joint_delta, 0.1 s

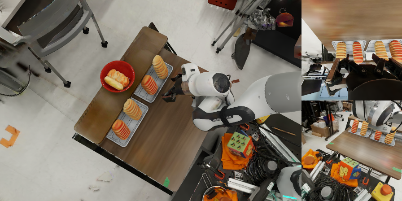R joints -17 31 13 -124 0 188 -11, 688 -36 150, 54 5 -84, -6 100 2, 88. Camera 524 336 1204, 17 -25 -95, -82 -57 0

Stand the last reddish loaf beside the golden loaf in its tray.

R504503497502499503498499
